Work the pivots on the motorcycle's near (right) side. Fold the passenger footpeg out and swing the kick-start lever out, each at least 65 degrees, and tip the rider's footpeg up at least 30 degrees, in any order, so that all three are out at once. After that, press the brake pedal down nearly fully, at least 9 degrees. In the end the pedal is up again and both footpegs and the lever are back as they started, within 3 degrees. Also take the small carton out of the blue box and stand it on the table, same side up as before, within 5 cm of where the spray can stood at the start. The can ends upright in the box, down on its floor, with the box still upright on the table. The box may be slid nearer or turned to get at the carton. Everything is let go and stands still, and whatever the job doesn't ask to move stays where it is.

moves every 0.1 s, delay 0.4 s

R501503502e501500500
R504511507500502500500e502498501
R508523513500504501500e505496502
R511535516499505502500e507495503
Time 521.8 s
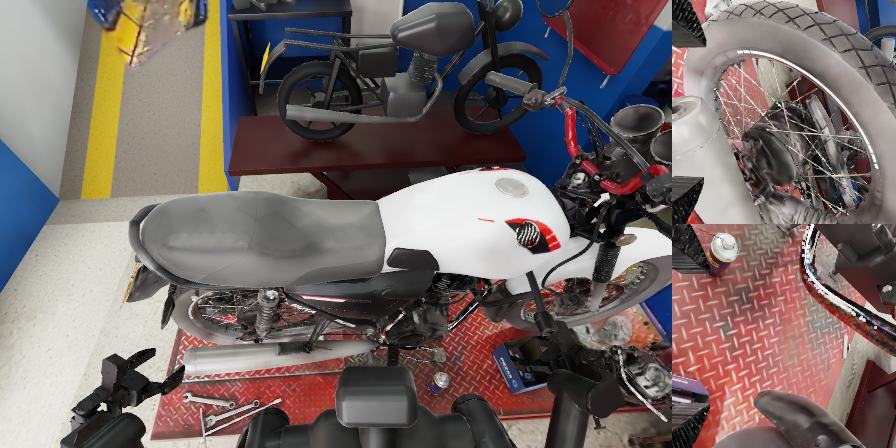C551 R649779345467581549584502554106e625754250 L379748326534557574591499459105e414747230

R514545516497507501500e508494504
R517552513496509500500e509493504
R519557508495511500500e509492504
R523560501494512499500e509492504
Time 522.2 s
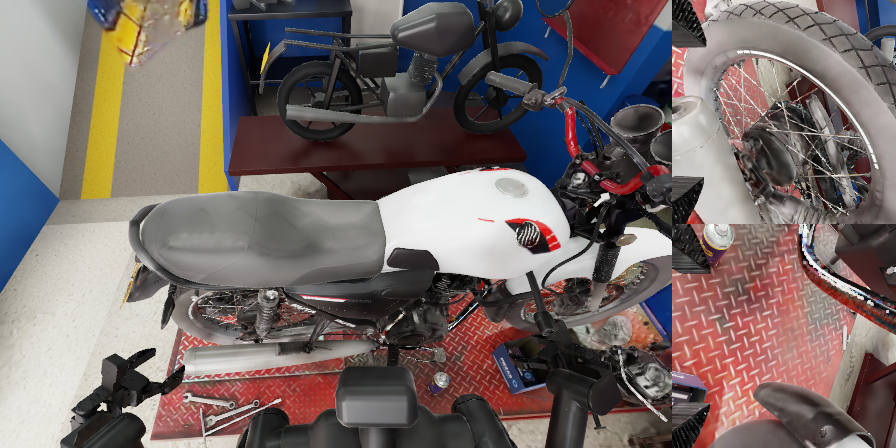C551 R652785350468580551586501551106e626753251 L379748326534557574591499459105e414747230

R524559494493512497500e508492504
R524554487493512497500e507493503
R522546484493510497500e506494502
R519535485494508496500e505495502
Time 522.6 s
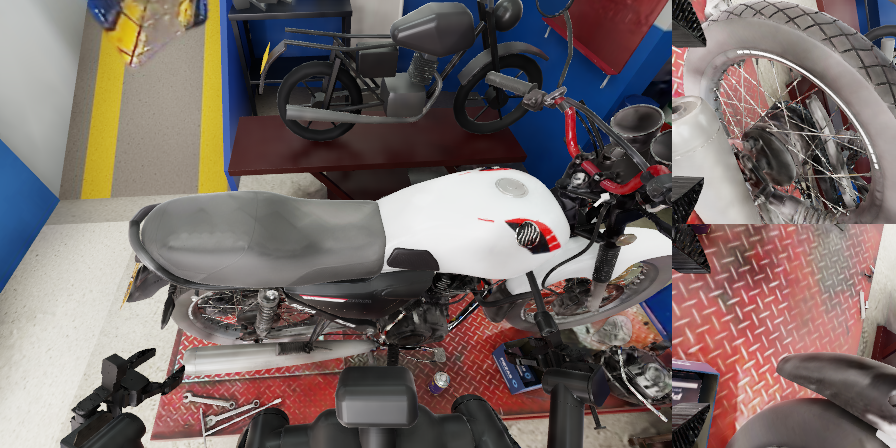C551 R660806356476582552593503537106e630750252 L379748326534557574591499459105e414747230

R511521490497505497500e503497501
R504509494e501499500
R501502497
hold
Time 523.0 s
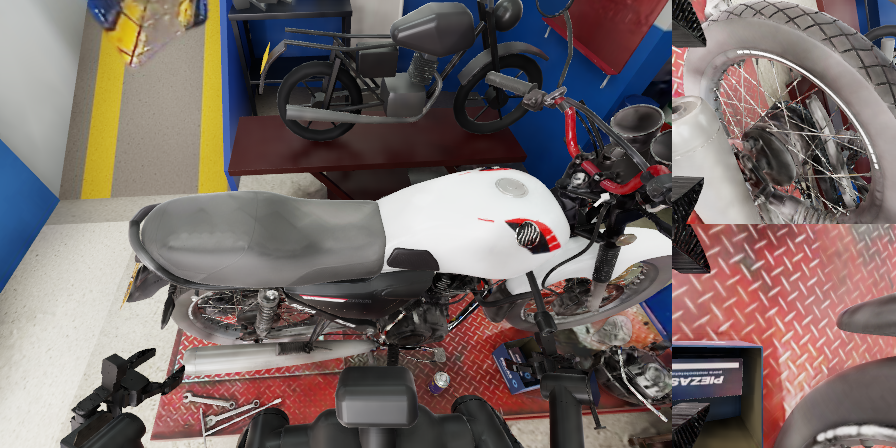C551 R670826352489587548598501521106e633748254 L379748326534557574591499459105e414747230

hold
hold
R501509500500499500460
R501517500500499500460
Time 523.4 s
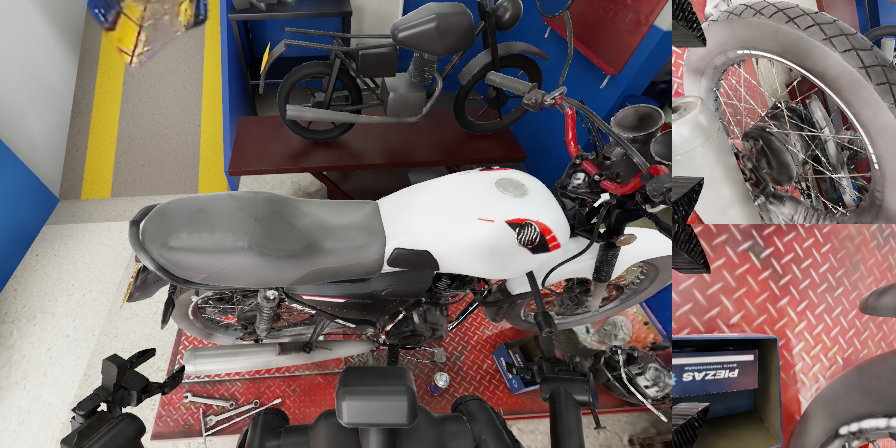C551 R672830350492588547598500518106e633747254 L379748326534557574591499459105e414747230

R500524499499500501460
R500526501499500500460
R500524500500500500465
R498519500500500501475
R499511500500500500487
